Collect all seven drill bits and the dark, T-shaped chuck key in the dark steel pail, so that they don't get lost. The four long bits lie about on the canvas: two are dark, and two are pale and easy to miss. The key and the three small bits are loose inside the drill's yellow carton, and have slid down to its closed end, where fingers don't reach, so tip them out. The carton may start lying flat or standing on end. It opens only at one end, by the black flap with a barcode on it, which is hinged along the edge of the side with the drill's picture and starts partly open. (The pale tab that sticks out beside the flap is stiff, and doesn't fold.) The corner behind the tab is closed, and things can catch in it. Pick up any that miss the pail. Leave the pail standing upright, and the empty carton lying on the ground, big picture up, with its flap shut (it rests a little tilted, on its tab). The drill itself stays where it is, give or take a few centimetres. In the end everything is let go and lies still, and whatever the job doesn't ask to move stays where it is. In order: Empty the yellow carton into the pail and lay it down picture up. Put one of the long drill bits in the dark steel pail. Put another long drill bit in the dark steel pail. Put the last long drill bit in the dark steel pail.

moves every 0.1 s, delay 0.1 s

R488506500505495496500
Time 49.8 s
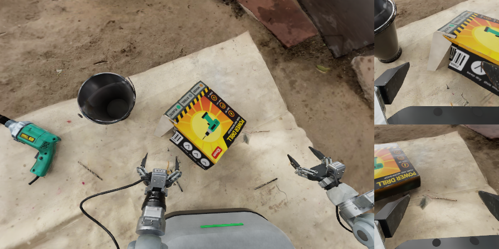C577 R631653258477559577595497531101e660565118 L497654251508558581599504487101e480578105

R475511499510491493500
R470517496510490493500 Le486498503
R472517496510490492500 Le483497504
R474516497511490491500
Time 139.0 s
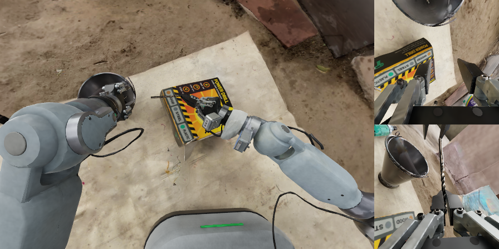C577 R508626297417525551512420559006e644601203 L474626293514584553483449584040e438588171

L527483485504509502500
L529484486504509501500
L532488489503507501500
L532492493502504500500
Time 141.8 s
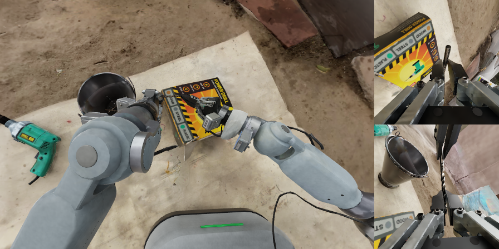C577 R508626297417525551512420559006e644601203 L497625293520580557497443582006e439589175

L500500500500500500495
L500500500500500500495
L500500500500500500495
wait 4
R500500500500500500532
R500500500500500500532
R500500500500500500525
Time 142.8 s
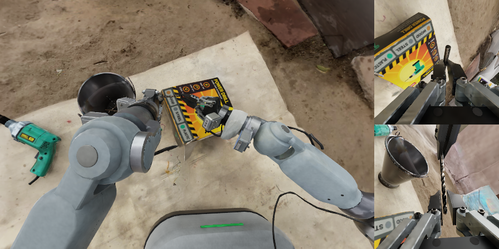C577 R508626297417525551512420559029e644601203 L497625293520580557497443582006e439589175

R500500500500500500508
hold
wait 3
R513497492
R525494485
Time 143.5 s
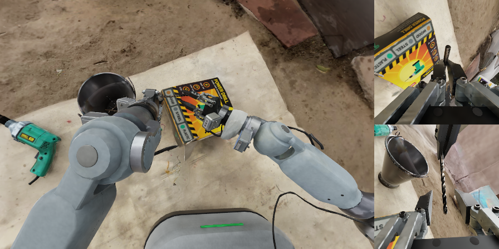C577 R510626296417525550512420559036e646601201 L497625293520580557497443582006e438589176

R521494488
R515493490 L486502502499502504495
R517493489 L471504505498504508495
R521495489 L462505507497504510495
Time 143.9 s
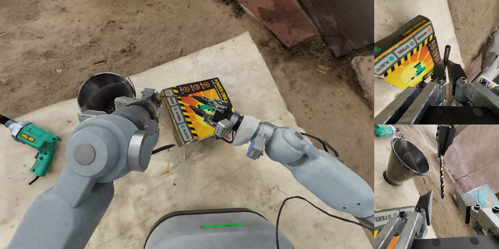C577 R519625291417525551512420559036e654598197 L492626293518582555503444583006e437587176

R513495492 L474503505498502506495
R512495492501500500508 L475504505498502506495
R515495490501500500508 L468505505497504509495e483478508
R519496490500500500506 L461505507497504511495e481474510
